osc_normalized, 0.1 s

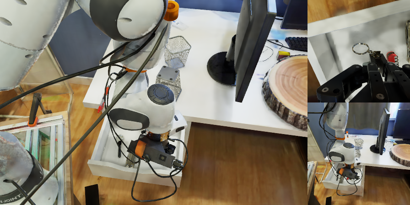R 366 117 -73, -2 5 -100, -81 58 4, 11. Camera 251 -308 745, 16 62 -77, 97 -25 0

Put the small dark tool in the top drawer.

[0.001, -0.002, -0.035, -0.003, 0.000, -0.008, 1.00]
